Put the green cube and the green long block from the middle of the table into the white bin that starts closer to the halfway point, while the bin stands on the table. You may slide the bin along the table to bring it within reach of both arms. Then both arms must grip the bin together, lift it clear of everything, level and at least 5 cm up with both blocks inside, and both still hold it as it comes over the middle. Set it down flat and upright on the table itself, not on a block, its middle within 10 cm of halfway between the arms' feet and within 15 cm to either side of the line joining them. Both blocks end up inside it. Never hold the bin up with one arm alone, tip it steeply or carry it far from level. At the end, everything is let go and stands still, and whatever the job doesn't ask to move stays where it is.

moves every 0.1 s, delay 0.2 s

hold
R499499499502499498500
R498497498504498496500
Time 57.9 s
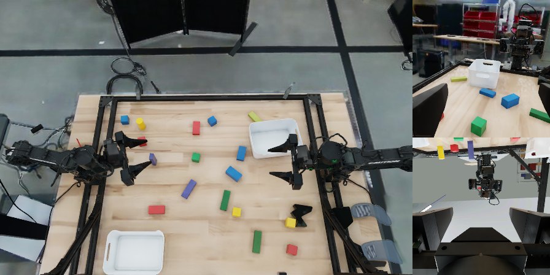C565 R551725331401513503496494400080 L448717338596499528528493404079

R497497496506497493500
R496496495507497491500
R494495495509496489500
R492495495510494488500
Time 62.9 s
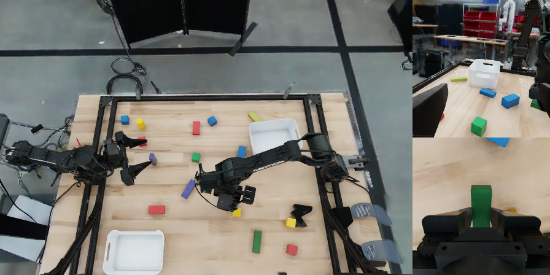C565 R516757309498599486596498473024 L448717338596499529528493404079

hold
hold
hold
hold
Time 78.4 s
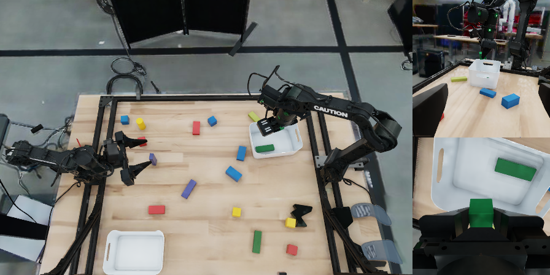C565 R567741373505599515408510462030 L448717338596499529528493404079

R503523502500503500490
R501523501500503500490
R500529502500503499490
R500527501
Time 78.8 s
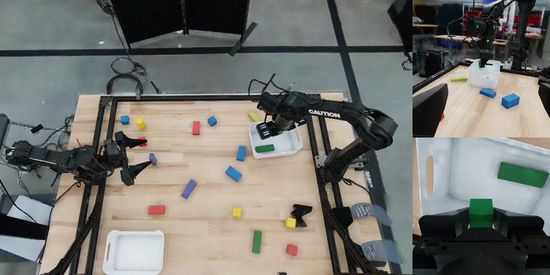C565 R569752373506599515406510466030 L448717338596499529528493404079

R499520501500502500490
R500518501500503500490
R500512501500502500516
R500505500500500500516
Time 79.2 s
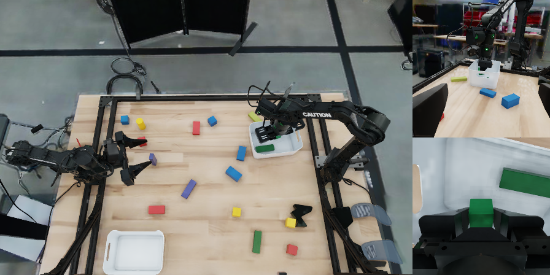C565 R569761373507599514406511469030 L448717338596499529528493404079

R499499500500500500513
R499497500
R501478499500501501500
R504459498500501502500
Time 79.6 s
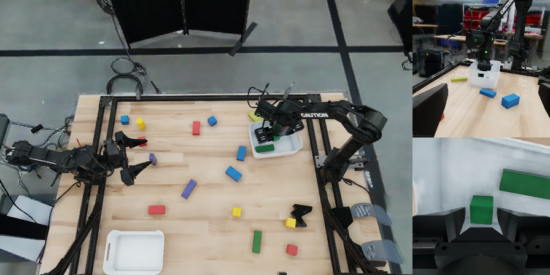C565 R569763374508599514405512470044 L448717338596499529528493404079

R514455496499504505500
R523462495498506508500
R528475495497507510500
R526485495497506509500
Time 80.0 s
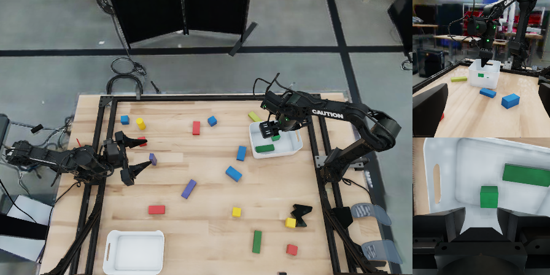C565 R573749373504599513404507474044 L448717338596499529528493404079

R522491496497506507500
R517493496498504506500
R514498497499503504500
R511503498499502502500
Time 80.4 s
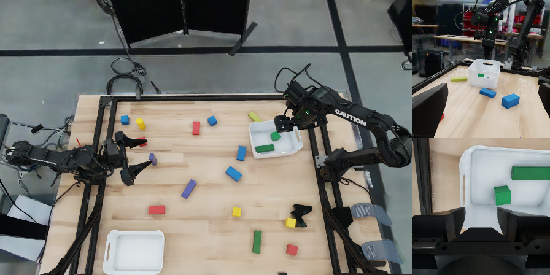C565 R582743371493599509402495483044 L448717338596499529528493404079

R509504499499502502500
R507503499
R505502499500501502500
R504501499
